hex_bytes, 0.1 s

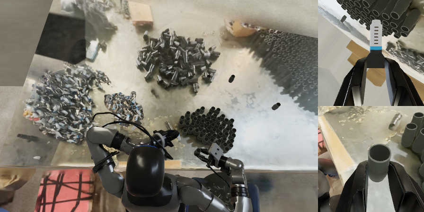R 165 912 195, -79 43 44, 53 12 84, 21. L 61 833 262, 72 49 49, -69 55 47, 21. Camera 990, -1 91 42, 100 1 0

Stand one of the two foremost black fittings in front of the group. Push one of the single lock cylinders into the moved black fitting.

8147F582A88B7EE7CCE208157AA8018857CB8BEE28
